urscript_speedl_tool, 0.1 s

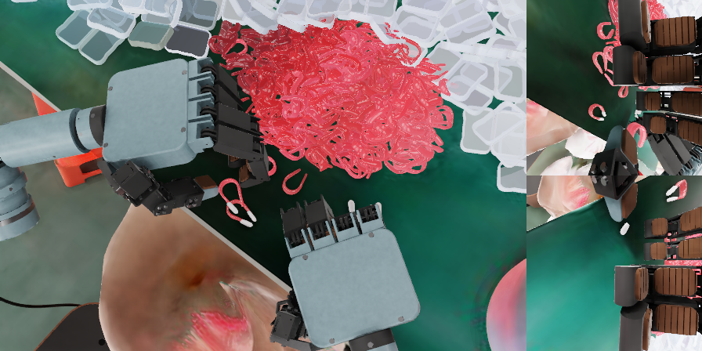R 64 731 160, 9 99 15, -11 16 -98, 27, tips -72 -77 104, -75 -113 112, -52 -125 110, -14 -82 62, 5 -92 53. L -26 671 231, 37 90 -23, 87 -25 43, 17, tips -67 82 99, -72 115 108, -45 113 101, -12 82 61, 8 92 52. Camera 756, 1 94 33, 100 -1 0

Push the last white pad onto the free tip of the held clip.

speedl(in_tool([0.000, 0.000, 0.000, 0.00, 0.00, 0.00]), a=5) # right
rq_move(204) # right
set_thumb([0.000, 0.000, 0.000]) # right
set_index([0.000, 0.000, 0.000]) # right
set_middle([0.000, 0.000, 0.000]) # right
set_ring([0.000, 0.000, 0.000]) # right
set_little([0.000, 0.000, 0.000]) # right
speedl(in_tool([-0.008, 0.000, 0.002, -0.22, 0.12, 0.11]), a=5) # left
rq_move(230) # left
set_thumb([0.000, 0.000, 0.000]) # left
set_index([0.000, 0.000, 0.000]) # left
set_middle([0.000, 0.000, 0.000]) # left
set_ring([0.000, 0.000, 0.000]) # left
set_little([0.000, 0.000, 0.000]) # left
